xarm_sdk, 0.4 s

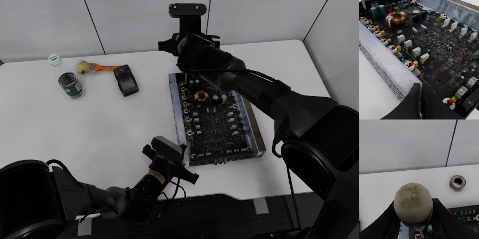R 506 -93 244, 80 -1 -60, -3 -100 -2, 28. L 272 -61 62, 72 -53 -45, -60 -80 0, 0. Camera 16 -33 700, 48 -4 -87, -9 -100 0
right.set_servo_cartesian([505.7, -92.8, 243.6, -177.7, -53.4, -3.8])
right.set_gripper_position(241)
left.set_servo_cartesian([271.6, -61.4, 62.5, -179.5, -63.4, -37.1])
left.set_gripper_position(0)

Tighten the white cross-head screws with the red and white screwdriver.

right.set_servo_cartesian([513.5, -90.7, 249.7, -179.1, -54.1, 17.1])
right.set_gripper_position(0)
left.set_servo_cartesian([261.8, -50.3, 36.6, -177.8, -58.0, -39.1])
